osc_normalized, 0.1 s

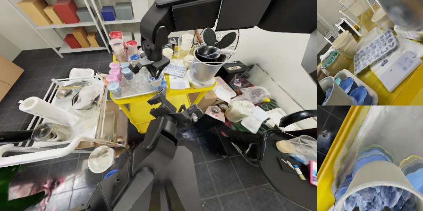R 537 32 108, -1 0 -100, 77 64 -1, 16. L 397 -33 132, 93 -33 -16, -36 -70 -62, 99. Base. Camera 219 26 408, 48 -1 -88, -3 -100 0

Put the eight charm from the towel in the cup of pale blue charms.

[0.000, -0.015, 0.003, -0.011, 0.004, 0.040, 0.65, 0.000, 0.000, 0.000, 0.000, 0.000, 0.000, -0.98, 0.000, 0.000, 0.000]
